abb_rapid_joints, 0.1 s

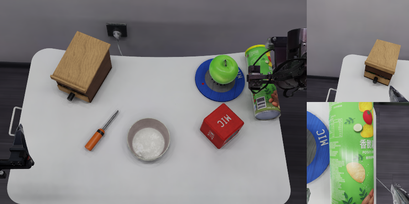R joints -3 111 70 -22 -1 -3, 442 -327 96, 40 -1 -92, 0 -100 1, 88. L joints -3 6 3 -5 -2 -3, 249 300 228, 98 -1 -19, 0 -100 5, 87. Camera 7 0 865, 43 -2 -90, 0 -100 2
T_ROB_R: MoveAbsJ [-2.5,111.3,69.6,-22.3,-0.9,-3.0], vmax, fine, tool0;
T_ROB_R: g_MoveTo 87.8;
T_ROB_L: MoveAbsJ [-2.9,6.3,2.8,-4.6,-2.4,-2.6], vmax, fine, tool0;
T_ROB_L: g_MoveTo 87.3;

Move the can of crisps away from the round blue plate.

T_ROB_R: MoveAbsJ [-2.2,114.5,70.4,-19.9,-0.9,-2.8], vmax, fine, tool0;
